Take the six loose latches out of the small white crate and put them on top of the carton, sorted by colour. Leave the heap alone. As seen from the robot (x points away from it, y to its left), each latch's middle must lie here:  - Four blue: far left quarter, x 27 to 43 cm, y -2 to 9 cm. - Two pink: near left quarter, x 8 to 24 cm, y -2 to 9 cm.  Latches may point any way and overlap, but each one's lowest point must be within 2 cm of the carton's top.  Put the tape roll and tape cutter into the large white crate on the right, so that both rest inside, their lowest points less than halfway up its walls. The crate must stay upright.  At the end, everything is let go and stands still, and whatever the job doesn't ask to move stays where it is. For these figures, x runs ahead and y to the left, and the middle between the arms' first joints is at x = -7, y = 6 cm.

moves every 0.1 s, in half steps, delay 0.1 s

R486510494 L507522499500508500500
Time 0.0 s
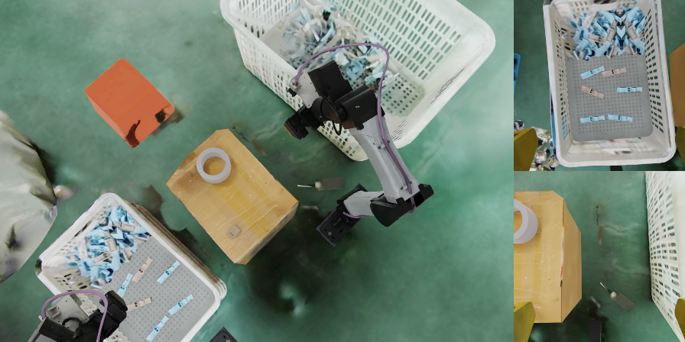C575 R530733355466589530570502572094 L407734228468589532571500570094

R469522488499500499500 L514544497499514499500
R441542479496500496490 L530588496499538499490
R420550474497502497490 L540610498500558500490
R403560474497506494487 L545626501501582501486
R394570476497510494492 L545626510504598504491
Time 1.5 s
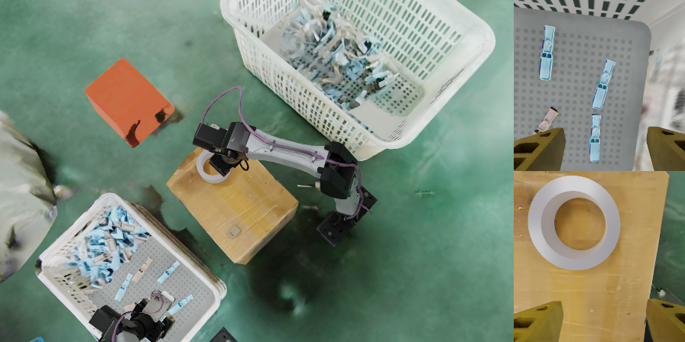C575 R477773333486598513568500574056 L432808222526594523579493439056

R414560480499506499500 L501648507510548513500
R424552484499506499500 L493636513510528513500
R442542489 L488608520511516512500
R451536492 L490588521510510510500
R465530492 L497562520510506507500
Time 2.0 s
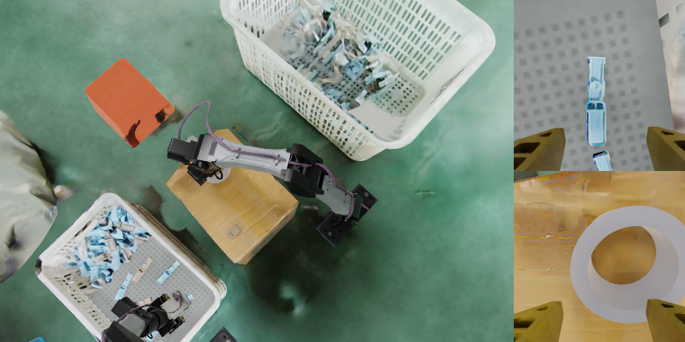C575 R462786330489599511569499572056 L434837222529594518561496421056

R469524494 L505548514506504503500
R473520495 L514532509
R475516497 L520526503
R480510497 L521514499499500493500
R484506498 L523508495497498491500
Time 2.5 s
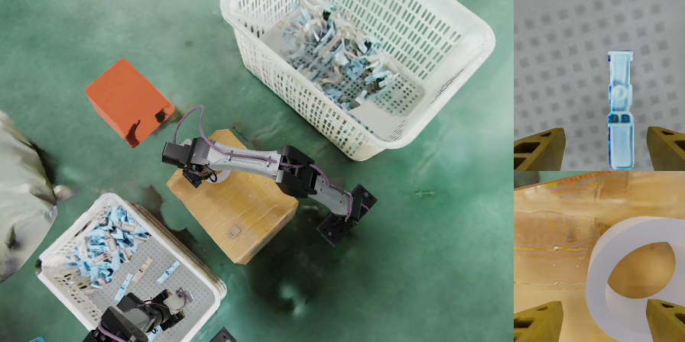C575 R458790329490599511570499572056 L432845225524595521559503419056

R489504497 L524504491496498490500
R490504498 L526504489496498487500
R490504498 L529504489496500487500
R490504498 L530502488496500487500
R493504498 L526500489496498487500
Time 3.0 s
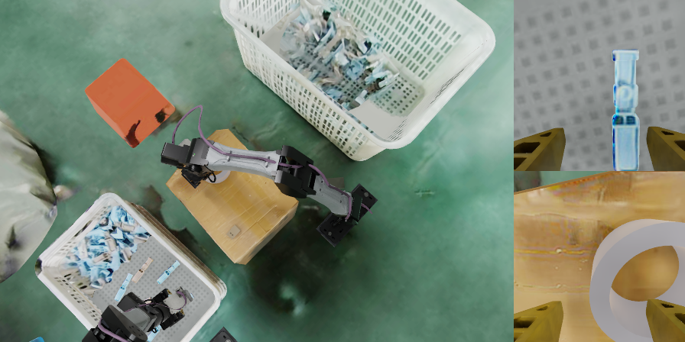C575 R457790329489599511570500572056 L432846226523595521559504419056

R497502500 L523500492496498490500
L517500495497500491500
L513498499
L507498499
hold
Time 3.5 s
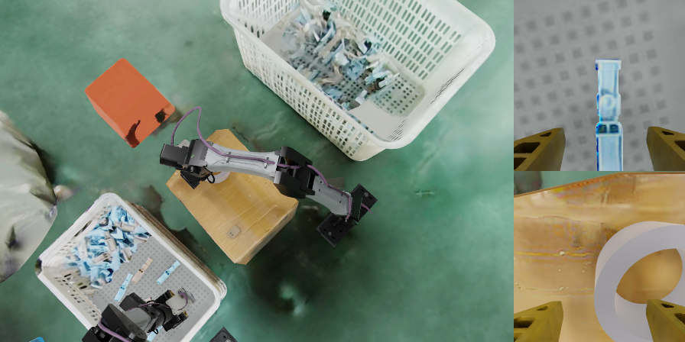C575 R456790329489599512570499572056 L435846224527594519559499420056

hold
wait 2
R494518503 L499506499
R491536505 L499512496
R493550507 L500520497
R497554506 L501526501
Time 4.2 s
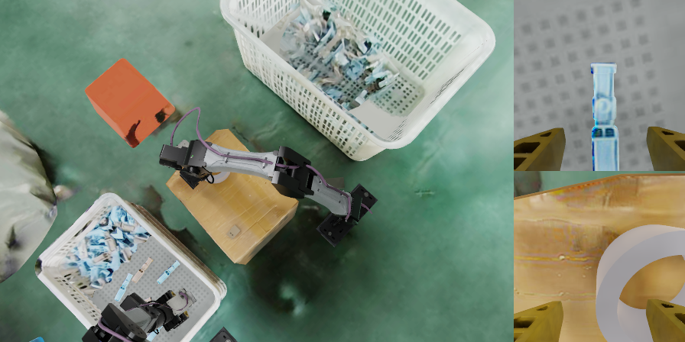C575 R455793329489599512570499572056 L436847224529594519559498420056

R507548504 L500526503
R513540505 L498522504506500506500
R511528503 L494514506506500506500
R508516503 L491508508504500507500
R504506504 L487504510504500507500
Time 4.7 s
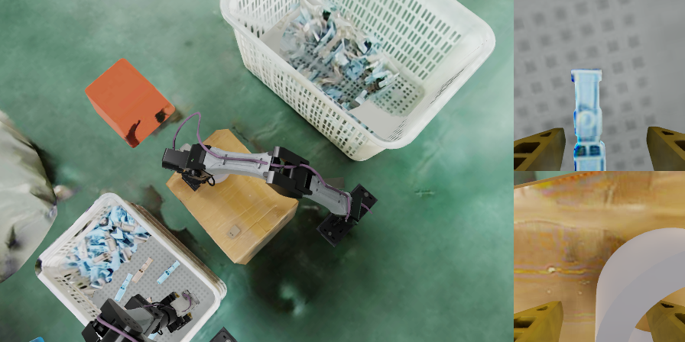C575 R455800329489599512570499572056 L438850223530594518559497420056

R507504504 L488502508503500506500
R508504503 L491502505
R510504502 L493502504
R510504502 L493502504
R508500500 L494502503
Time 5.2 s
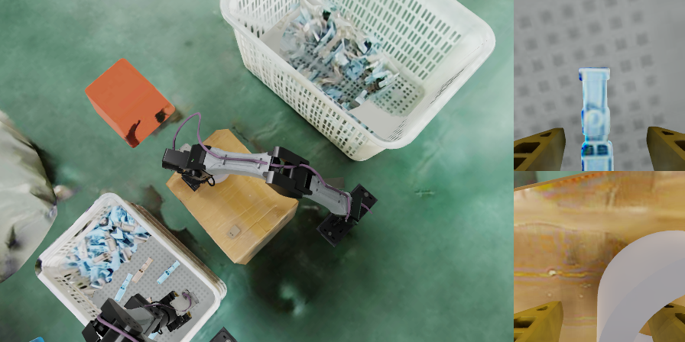C575 R455801329489599512570499572056 L437851223528594520559499419056

R504496502
R500492503
R497490503
R499490501
R499490501
R499490501
R499492501
R499492501
R497492500
R499492499
R499492499
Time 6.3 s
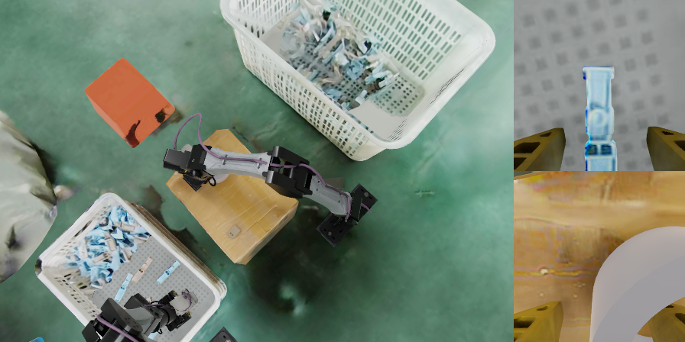C575 R456802329490599512570499572056 L436851224527594520559500420056

R499494499
hold
hold
hold
hold
R500502500500500500482 L501500499500500500481
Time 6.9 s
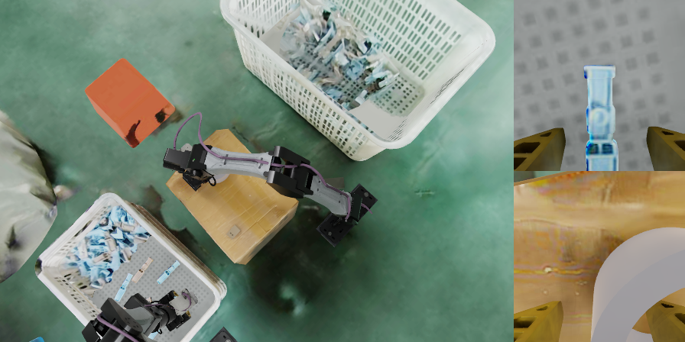C575 R456801329489599512570499572056 L436851224527594520559500420056

R500502500500500500482 L500502500500500500481
R500502500500500500460 L500502500500500500460
R500502500500500500462 L500502500500500500463
R500502500500500500478 L501500499500500500480
R500502500500500500482 L501500499500500500483
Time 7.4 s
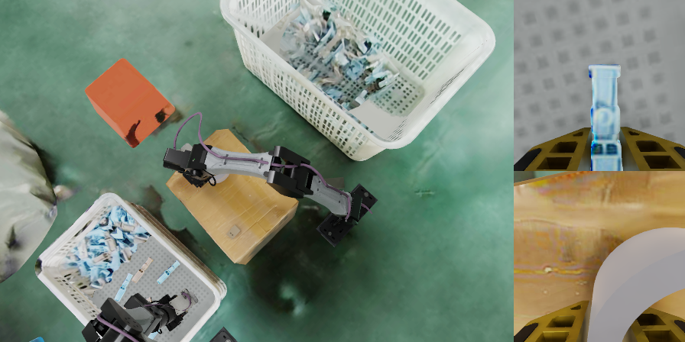C575 R456801329489599512570499572018 L436851224527594520559500420018

R500502500500500500482 L501500499500500500483
R500502500500500500482 L501500499500500500483
R510480496 L501480499
R520460495 L501460499
R541412488500502500490 L500420497
R557364484500506500490 L497386500
R574330485501514504490 L500362500
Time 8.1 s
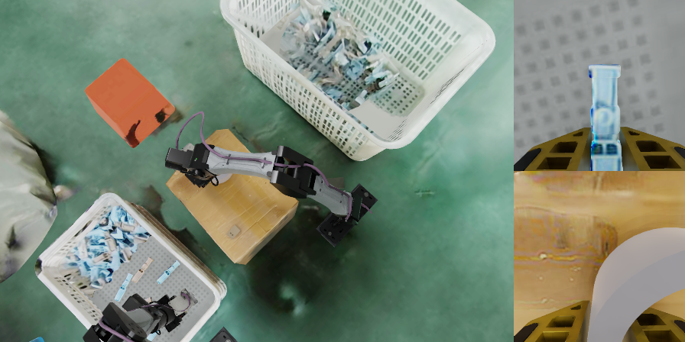C575 R459796328490599512570499572018 L435844224526594520559501420018

R588322488503522503490 L512354492497500494490
R614350507503530500490 L524354491493496487490
R637382527502536496490 L527354496492492486490
R659424556503542494490 L525360520492486486490
R672454573503546492490 L526364536492480486490
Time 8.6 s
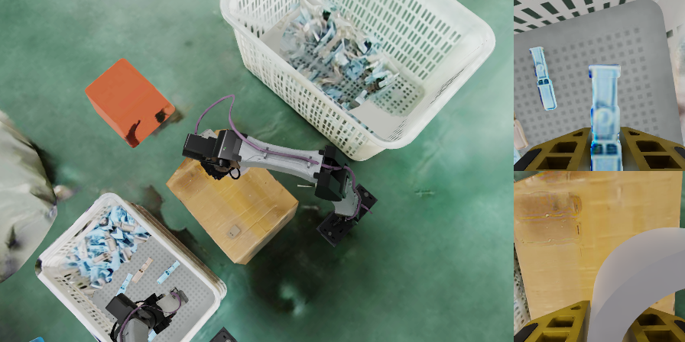C575 R477766329485598513578503562018 L432816228521595524560506420018

R669480582506546492490 L525384564493472484490
R659490583506544494490 L522398584495464486490
R651496583507542496490 L517424608497458489490
R647496587507538499490 L511442625499452490490
R642494588510532499490 L505468636499450490490
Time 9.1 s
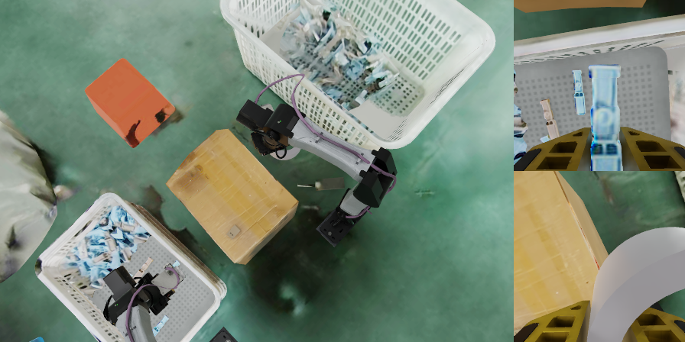C575 R512762344493598517594501533018 L435797245521595524570503428018

R642494588510528499490 L498482643499448493490
R640494585510522499490 L491488650501446499490
R638496584507516499490 L485486658506448503490
R635498584506506500490 L481484662508450506490
R634498585 L479482664510452504490
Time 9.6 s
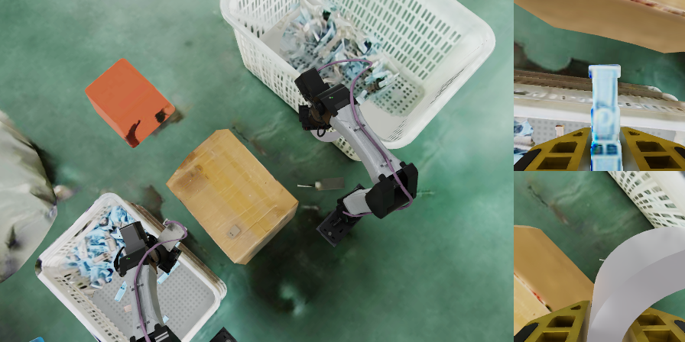C575 R544761361499598521600500507018 L437796272519595524585496448018

R632498586503488500490 L481484662510458504490
R630498589503484500490 L482486661508462503490
R627498598503480500490 L487492648506470503490
R629494603506480503490 L488498636504476502490
R632494603507480502490 L492504610503484503490
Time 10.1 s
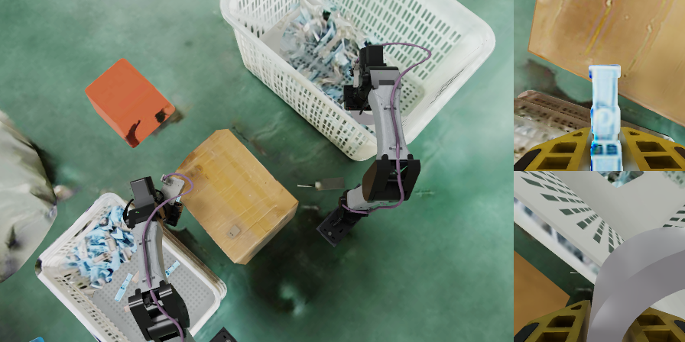C575 R575762376500598520600500502018 L436797304512595530594499466018

R633498602507482502490 L494510595501488501490
R620530593504482502490 L494514569501492501490
R607560586504484502490 L497516555501494501490
R572594567503486503490 L498516535
R547608558506488503490 L496514531
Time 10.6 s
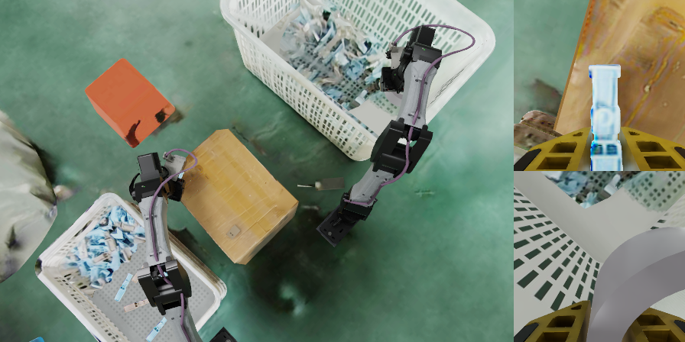C575 R603768392499598520600500505018 L436802321510595530596499471018

R523588547507490502490 L495508524
R512572538507492502490 L494504522506498503490
R508542534510494502490 L494496520507498504490
R506524527508496500490 L492492521508498503490
R504514521507498502490 L493492518508500503490
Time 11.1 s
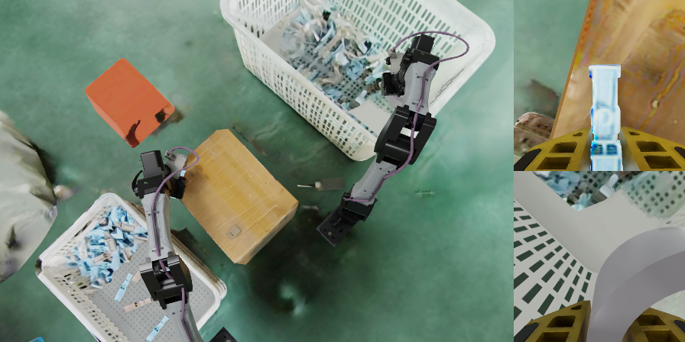C575 R607782396498598520600500509018 L436805322510595528596498472018

R502510517 L493492518508500503490
R501512513 L493492518508500503490
R500512511 L493492518508500503490
R501512510 L493492518508500503490
R500510506 L494492517506500503490
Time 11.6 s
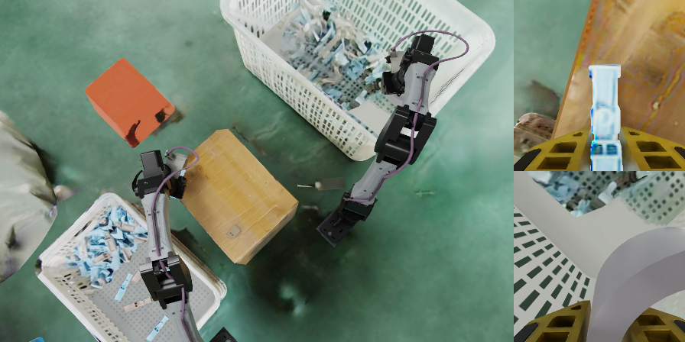C575 R607782398498597523600499510018 L436805322510595529596498472018

R500506503 L495492513
L497494506
hold
L502502496
L502502496
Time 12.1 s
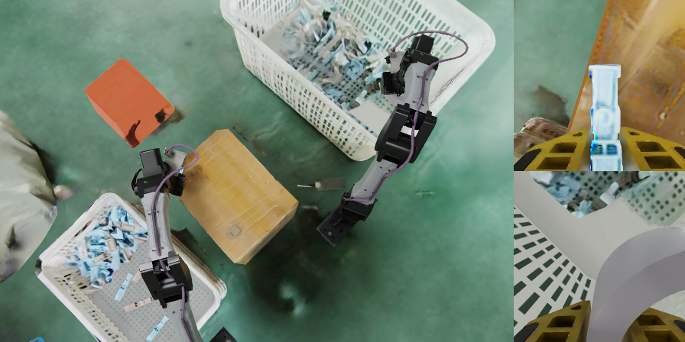C575 R607784399497597522599501510018 L435804325509595531596500472019

L502502496
L502500496
L502500496
L502502496
L502500496
L502500496
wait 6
L500498500501500501514
L500498500501500501512
L500494503503500500510
L497492506
L497492506
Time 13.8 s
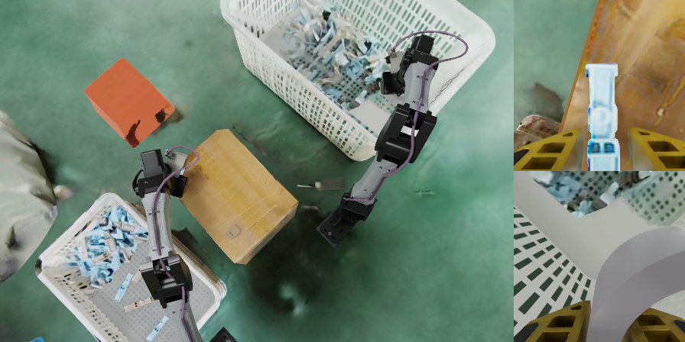C575 R607784399497597522599501510018 L436806323509595529596499472030

L497492506
R501516501 L493470498
R501532501 L489450491
R501566501497500500490 L473432457
R500594500494500500490 L458418424
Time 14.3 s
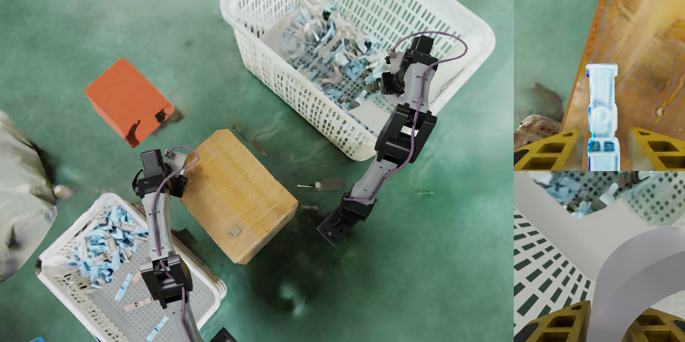C575 R607785399497597523599500510018 L436804323509595530596500472030

R501620504493500498490 L433426387503502500506
R503632506493500498490 L416440378507506502506
R504634510 L414466372506510503510
R507632513499500496490 L421484374504514502507
R505632514500500494490 L428492375504518502510
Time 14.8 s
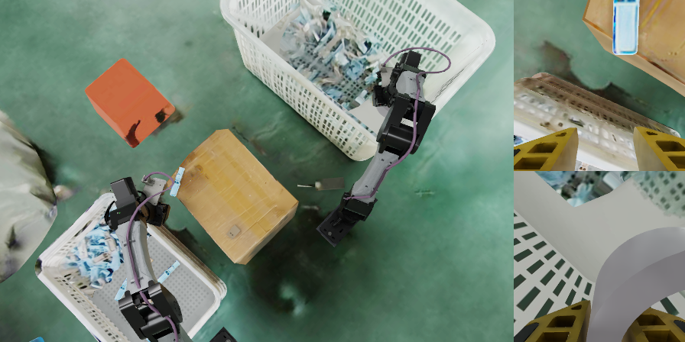C575 R607808397495599516599503510018 L422795297508596527596499474039

R505634514500500494490 L428490375504522502507
R504634510 L426488374504522502510
R503636509 L426488374503524503507
R501630507 L431506370501524501505
R501626507503500494490 L435520368500524500500
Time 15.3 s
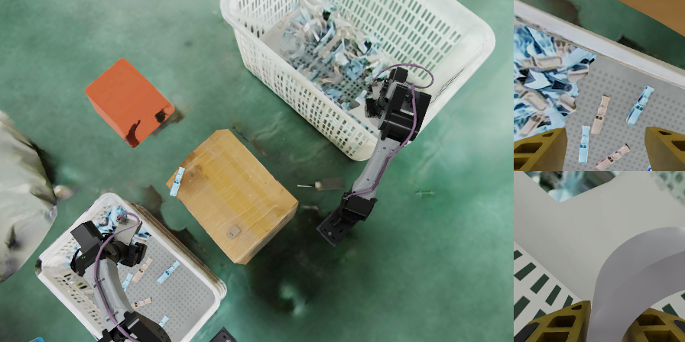C575 R608835398496599514599503510018 L405795268508597525595500469053

R501614504 L442550376499524499500
R500604506 L445572387500524500500
R501588510504500496490 L455604416503522500500
R504574516506500494490 L460634438503520500500
R504560518506500494490 L470664463503516497500
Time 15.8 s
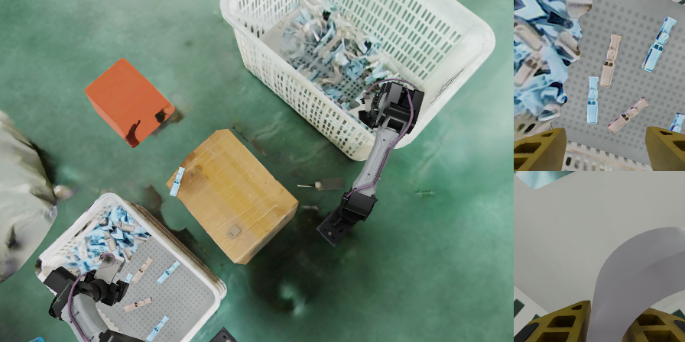C575 R607856397495599513599504510018 L392807243508597522593500463054

R504552516504500496490 L474674475503514497500
R501544510 L475658488506510500500
R498542504 L475642494507506502500
R497538500 L483612502507504502500
R499536499 L493594510506504500500
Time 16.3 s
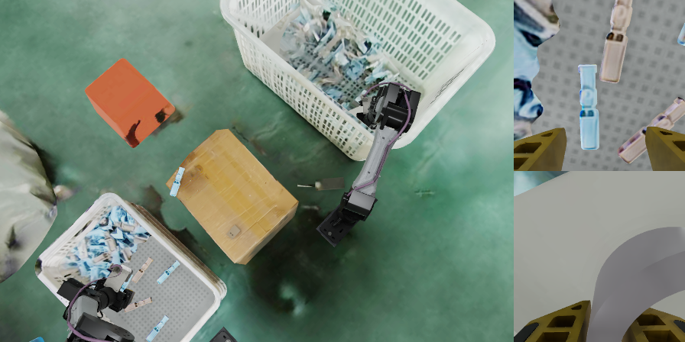C575 R608865399496599516600502510018 L388837237511597520591498458054

R497532497 L497570514506504500500
R497528497 L498556516
R497526497 L500542514
R497524497 L503536514
R497520497 L505528511503502494500
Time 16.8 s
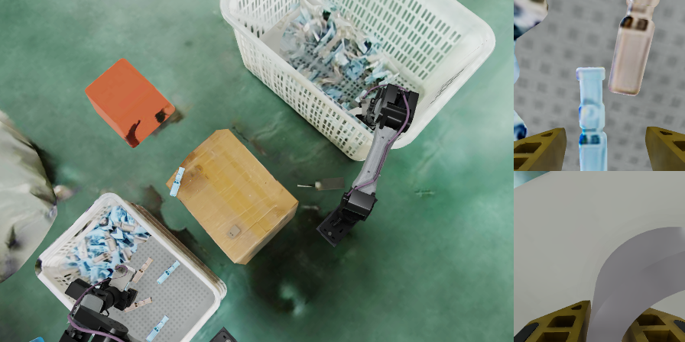C575 R608869399496599516600502510018 L387848238509597522591501458054

R497516494 L508522509502502493500
R497514494 L511518506502500493500
R496512496 L513518505500500492500
R497512494 L514518503500500492500
R496512496 L516518502500502492500
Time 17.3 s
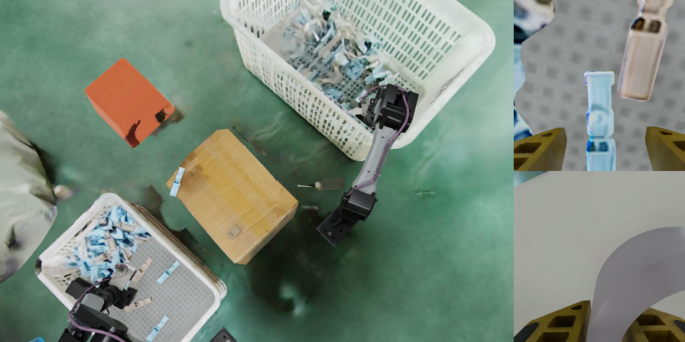C575 R608870399496599516600502510018 L386849239507597522590503457054

R496508496 L516516502500500492500
R496504498 L513510502500500492500
R496502501 L507502502
R496502501 L508502500
L509502497
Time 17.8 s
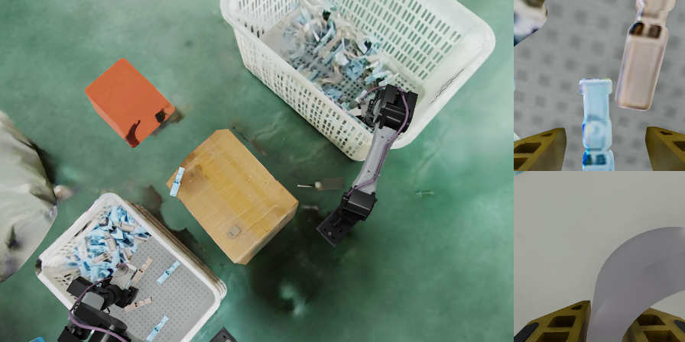C575 R608871398497599515600501510018 L387851240510597523590501457054

L507502496
L507502496
L507502496
L507502496
L506502497
L507502496
L506502497
L506502497
L506502497
L506502497
L506502497
R500500500500500500521 L501500499499500499483
R499502499500500500521 L500498500499500499483
R499500499500500500518 L499498501500500500460
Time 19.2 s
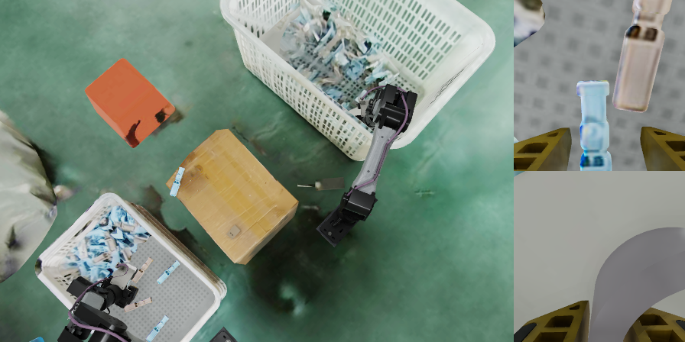C575 R608871399498599516600500510029 L387851240511597523590500457043

R499498493 L496498501499500501462
R500498489 L494498503500500503479
R500498489 L491498503500500503483
R500498489 L491498503500500503483
R500498489 L491498503500500503483
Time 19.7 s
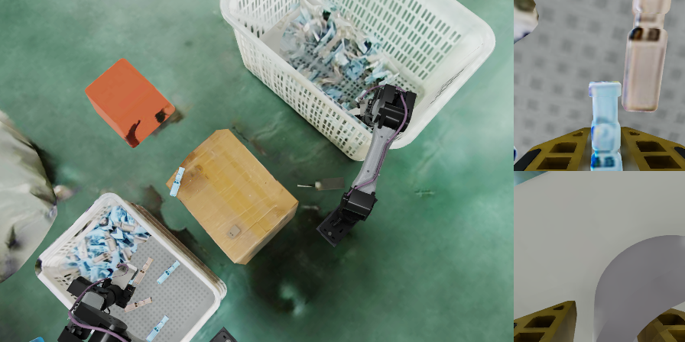C575 R608871400498599517599500510038 L388851239513597522590498457018

R500478486 L494476506
R500458486 L494452508
R500406486 L498406516
R507354499 L495358521503500509490
R507314510507500499500 L492318530505498511490
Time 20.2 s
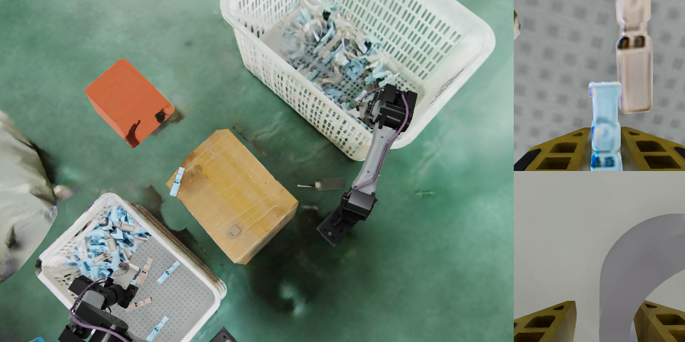C575 R606867395497599512599502510038 L392847239517597520590493457018

R508302520509500497500 L492304532507498513490
R503306511 L513314537503496509490
R496316496 L527326543501494504490
R488322481494500503500 L542342565500492503490
R485324478491500503500 L551352579501488504490
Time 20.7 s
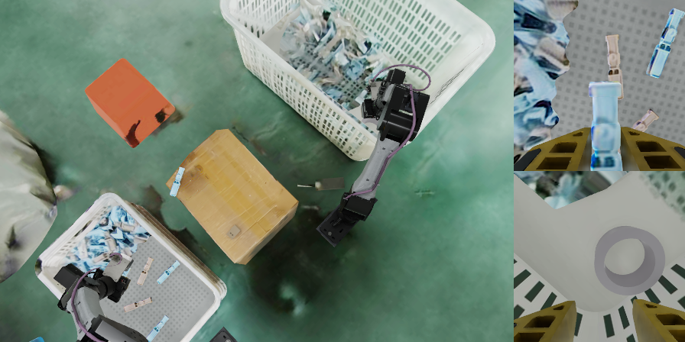C575 R607830398499598518599499510038 L395815248514597522590497456018

R486316486494500503500 L561378596503484506490
R487308493 L567398608501482507490
R483304491 L569424619503480509490
R479306484 L566438627504478510490
R457320469496490501500 L565456632507476510490
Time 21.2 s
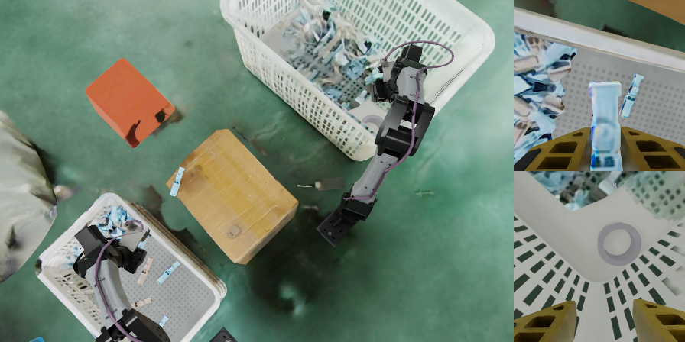C575 R607795399499598518600499510038 L412798269515597520590495458018

R436332453496482501500 L562472634505474509490
R395370431497474503500 L561486636504474507490
R369398421500468503500 L561488639504476507490
R349438412503464503500 L559486637505478509490
R345466410503462503500 L558484636508480509490
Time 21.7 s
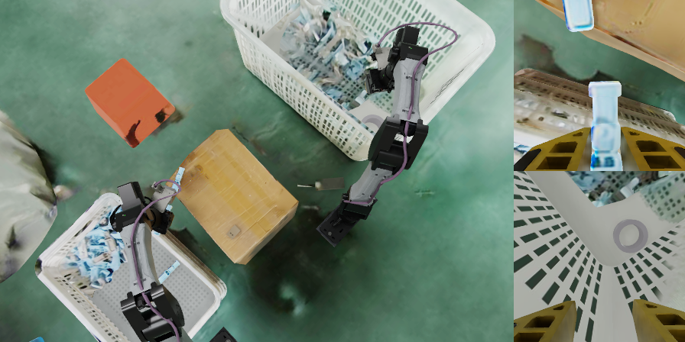C575 R590769392496598518597499523038 L431797296512597520593496464018

R346484414504464504500 L551492623508482509490
R350486424508466506500 L546500611507484507490
R350486430511468506500 L529508586504486507490
R352482434514472506500 L515512568504488507490
R364482445514480506500 L500512544504490507490
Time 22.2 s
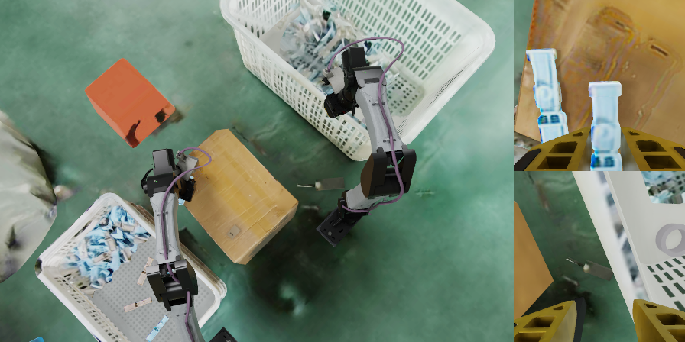C575 R557768373490598514587502550038 L445801319510597521595497468018

R379484452514486506500 L492510535507492507490
R416486470513496505500 L484504527510494507490
R444488482511502503500 L484500529513496507490
R476486498513506502500 L484492529514496509490
R491486505513506502500 L484492527513496507490
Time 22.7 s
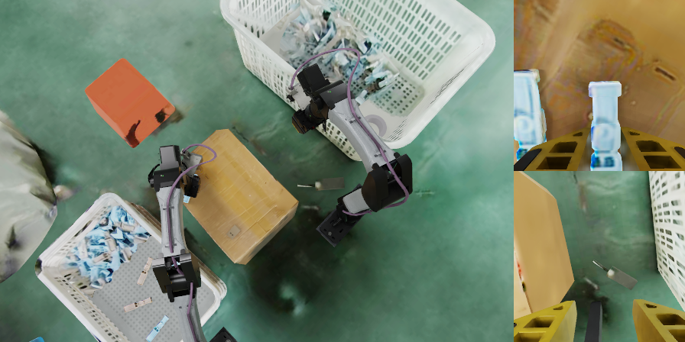C575 R536768363485598514579503561038 L447805321510598518595495471018

R500486508511504500500 L482492528513498507490
R500484508510502502500 L484492527513498507490
R498484507510502502500 L484492527513498507490
R498484507510500502500 L484492527513498507490
R498484507510500502500 L485492525513498507490
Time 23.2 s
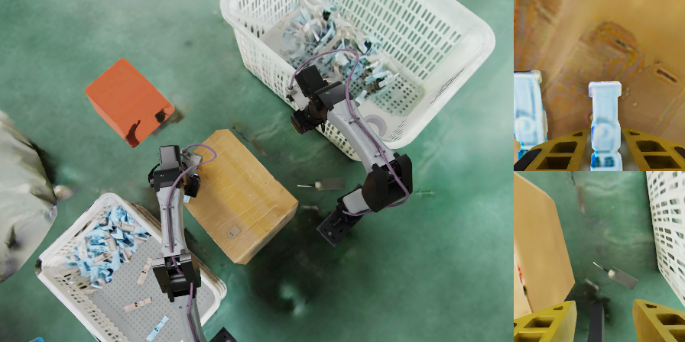C575 R536768363486598516581502558038 L447805321509598519596496471018

R500488506507500502500 L488492520508498506490
R498494504 L491494511506498503490
L496494504
L497494503
L499494501
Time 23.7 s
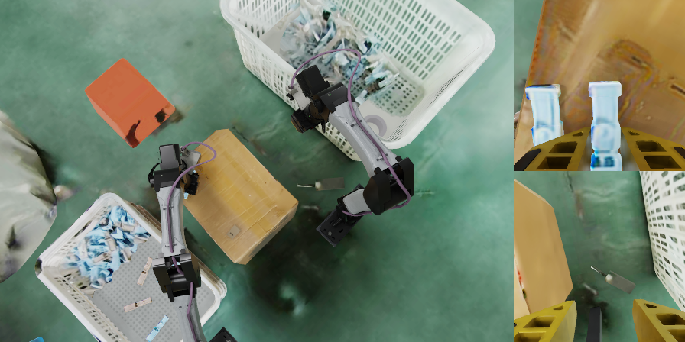C575 R536766364486597519581500558038 L445805324507597523596500472018

L500494500
L500494500
L500494500
L500496500
L500496500
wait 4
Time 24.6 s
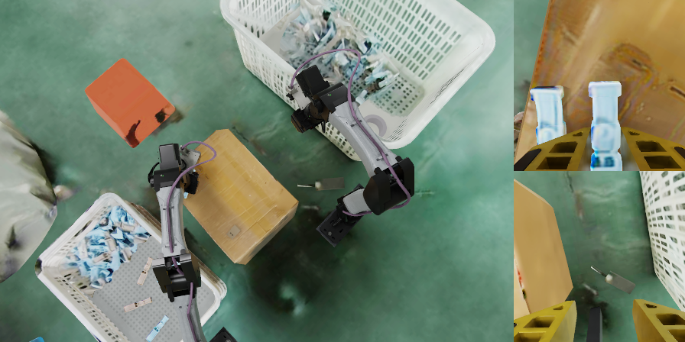C575 R536766364486597519581500558038 L445804324506597523596500472018

hold
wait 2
L501500499500500500514
L501500499500502500512
L500500500500500500510
hold
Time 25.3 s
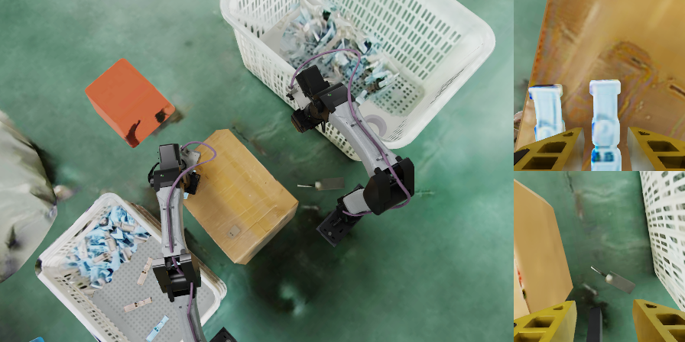C575 R536766364486597519581500558038 L445805324506597523596500472029

hold
hold
R490506487500494500500 L496478493
R482510473500488500500 L493456487
R469518450500476500505 L476436454
R465524431499468499505 L458414427
